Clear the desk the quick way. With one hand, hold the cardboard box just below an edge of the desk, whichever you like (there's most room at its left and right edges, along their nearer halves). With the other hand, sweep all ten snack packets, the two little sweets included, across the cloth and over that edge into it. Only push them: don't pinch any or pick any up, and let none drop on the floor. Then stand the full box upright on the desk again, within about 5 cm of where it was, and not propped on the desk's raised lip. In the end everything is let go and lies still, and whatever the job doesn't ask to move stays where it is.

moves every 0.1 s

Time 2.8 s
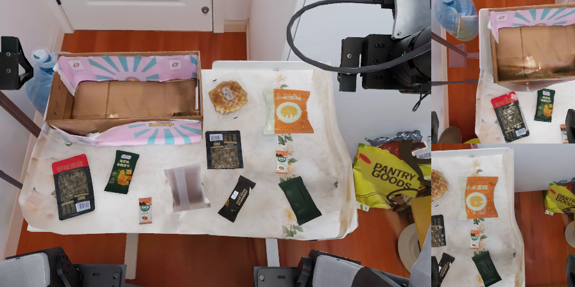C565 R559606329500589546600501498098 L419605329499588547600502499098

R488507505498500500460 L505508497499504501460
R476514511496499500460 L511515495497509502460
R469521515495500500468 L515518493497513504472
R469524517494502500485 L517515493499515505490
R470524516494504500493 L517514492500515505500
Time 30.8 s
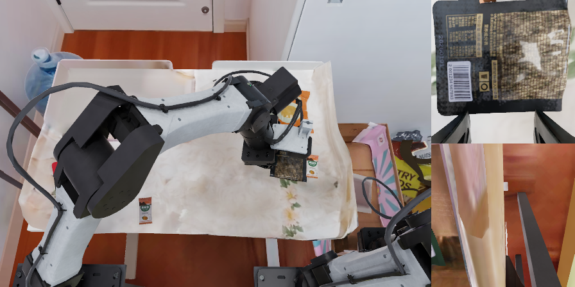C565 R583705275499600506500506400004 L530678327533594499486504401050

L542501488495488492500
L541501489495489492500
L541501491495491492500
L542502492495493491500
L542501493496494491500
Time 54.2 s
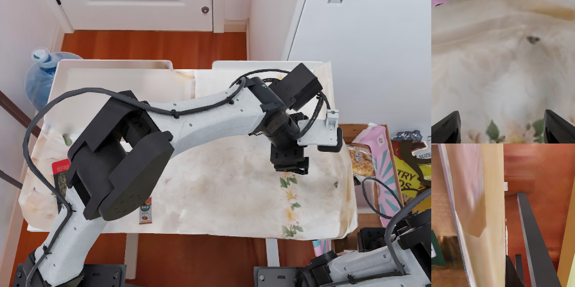C565 R583705275499600505500505400004 L546670322554583489489495401064

L450485502505499503500
L453488502505499503500
L452490501505499504500
L450492500504499504500
L451492500504499504500
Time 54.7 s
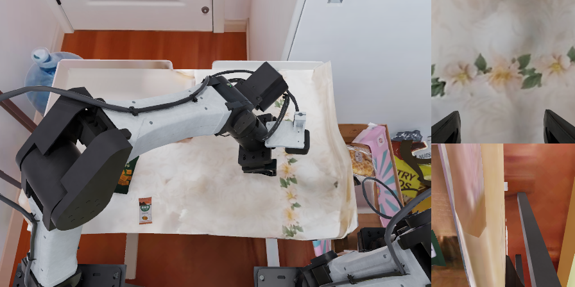C565 R583705275499600505500505400004 L529669321549586491491495401064

L449493499504499505500
L448494498503499505500
L446495497503500506500
L446495497503500506500
L446496496504500506500
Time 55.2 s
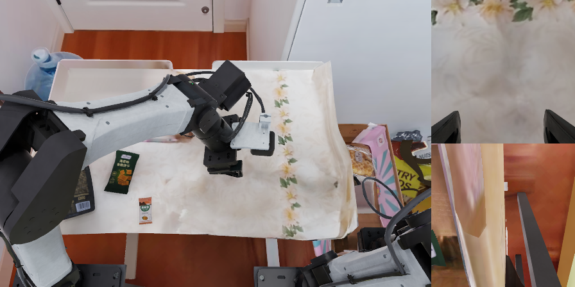C565 R583705275499600505500505400004 L512669320543590493493495400064

L447496495504500505500
L447497495503500506500
L446498494503500506500
L447499494503500506500
L446499493503500507500
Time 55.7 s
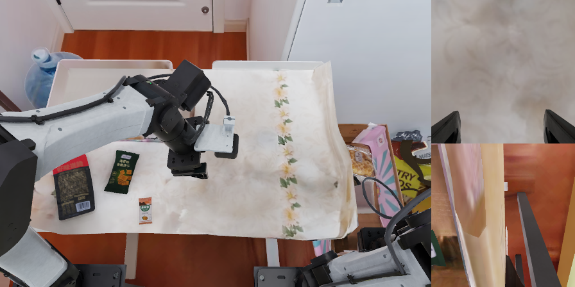C565 R583705275499600505500505400004 L493668319537593495496496400064

L447499493503501507500
L448500492503501507500
L448500492502501507500
L447501491502501507500
L448501491502501506500
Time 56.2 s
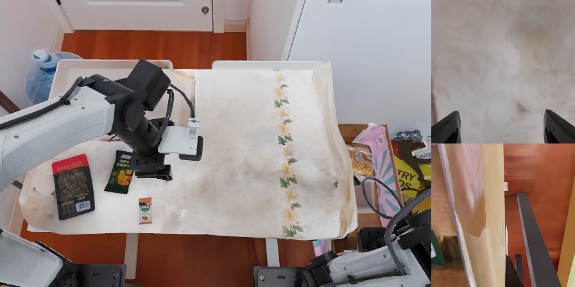C565 R583705275499600505500505400004 L475668318530595496499497400064

L448501489502502507500
L448502489502502507500
L450502489502502507500
L449503488502502507500
L449503487501502507500
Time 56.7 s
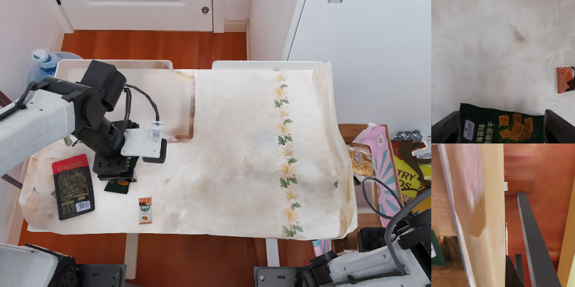C565 R583705275499600505500505400004 L457668317523597498502498400064

L450503486501502508500
L451503486501503508500
L451503485501503508500
L452503485500503508500
L452503485499503508500
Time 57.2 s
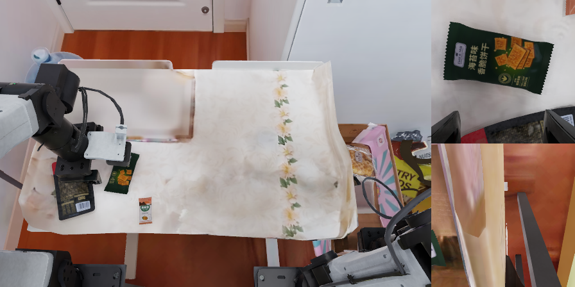C565 R583705275499600505500505400004 L438668316515599500504499400064

L452502486499503508500
L453502487499503507500
L453502488500504507500
L453502490500504507500
L453502491499504508500
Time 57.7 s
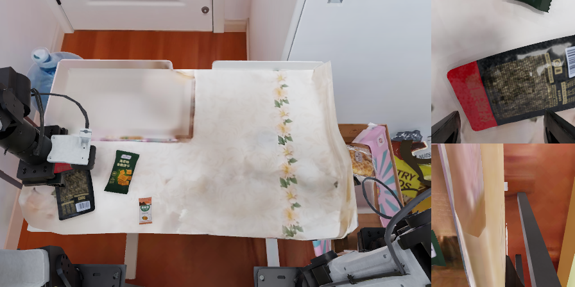C565 R583705275499600505500505400004 L420669314508600500506500400064

L455505489499503508500
L456506487499503509500
L465513488500503507500
L475523486498504505500
L490530483496504502500
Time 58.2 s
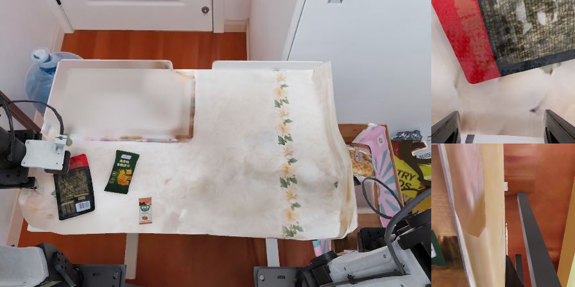C565 R583705275499600505500505400004 L405673314499600504506504400064

L501531481494503500500
L505521483495502500500
L506514485496501500500
L516506486497502500500
L527502486497504500500
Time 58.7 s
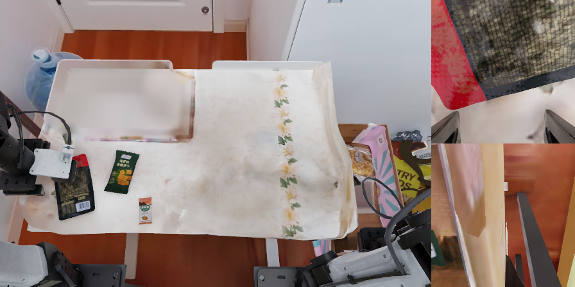C565 R583705275499600505500505400004 L408679313500600501502501400064

L537501487497506500500
L541501487498507501500
L541502486498507501500
L540502484498503501500
L539502483
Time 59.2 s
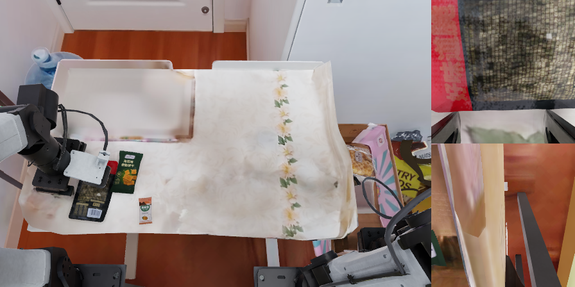C565 R583705275499600505500505400004 L424678313500600502489502401064

L537502482498496501500
L536502485498493501500
L536502488498491501500
L537503490498490501500
L537502491498489501500
